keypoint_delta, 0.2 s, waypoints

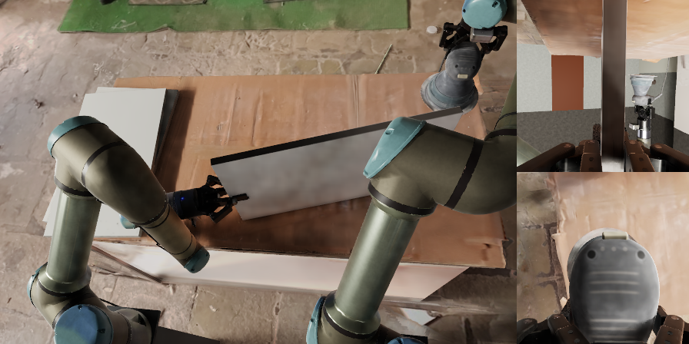R 412 842 731, 0 100 0, -97 0 26, 75. L -191 899 405, 99 0 15, -15 0 99, 20. Camera 1073, -14 88 45, 99 16 0

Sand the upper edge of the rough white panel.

R508562513460501508539500492 L500500500503500481497500519
